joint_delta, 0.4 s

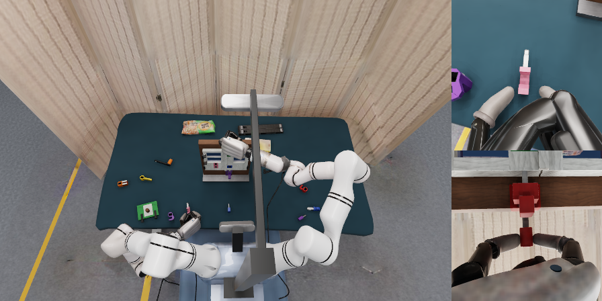R joints 74 -56 17 -108 -74 42 -82, 472 12 360, 93 7 -37, -6 100 4, 15, tips 14 96 115, 4 115 148, -8 78 94, -25 82 77, -43 76 77. L joints -18 -100 28 -67 106 91 100, 240 213 38, 68 14 -72, 23 -97 3, 30, tips 20 94 119, 44 119 142, 34 75 79, 51 74 70, 61 80 51. Camera -129 49 1255, 51 -2 -86, -2 -100 0

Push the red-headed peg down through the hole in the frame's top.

R490499480588298523683485t500500500i500500500l500500500 L500500500500500500500498t500500500i500501500
